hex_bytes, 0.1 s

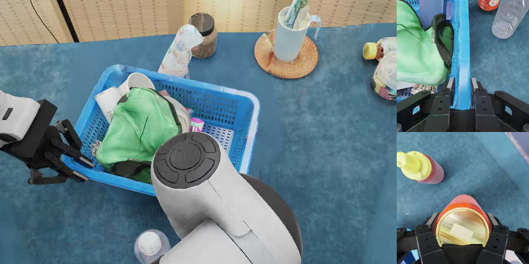R 25 667 120, 11 99 -8, -63 1 -78, 58. L -224 673 265, 57 81 -15, -27 1 -96, 20. Camera 784, 0 89 46, 100 0 0

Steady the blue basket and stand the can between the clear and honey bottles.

8008008007F68057FD19E8008008008008008007A1
